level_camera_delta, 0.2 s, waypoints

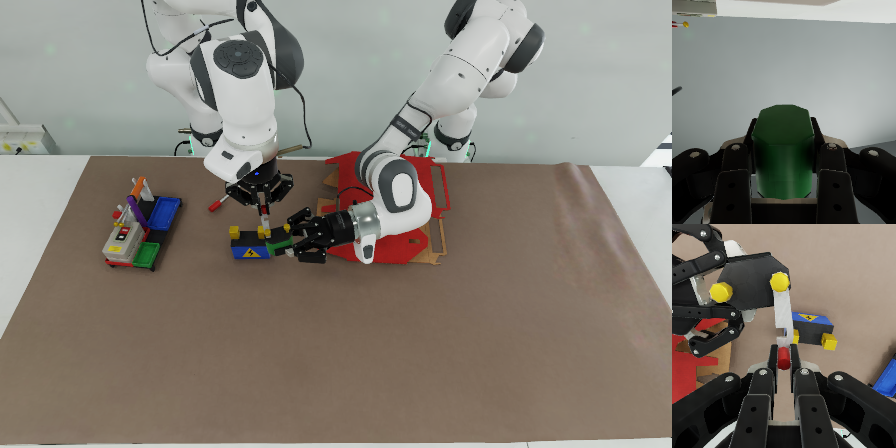R -123 651 524, 0 100 2, -98 0 -18, 13. L -93 704 471, -95 2 -31, 31 1 -95, 37. Camera 891, 3 80 60, 100 -4 0

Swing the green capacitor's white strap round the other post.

R515499500501529501488 L498498503500501500463
